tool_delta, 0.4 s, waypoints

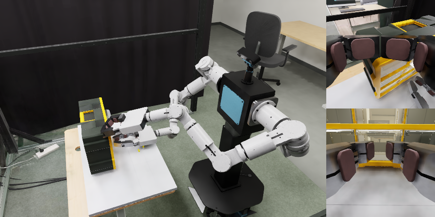R -329 1108 1225, -94 -5 -34, -34 2 94, 36. L -344 844 1045, -91 38 17, 19 2 98, 0. Base. Camera 1174, 0 56 83, 100 0 0

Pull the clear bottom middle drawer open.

R500500508500500501495 L497500501500500501500 B500500500
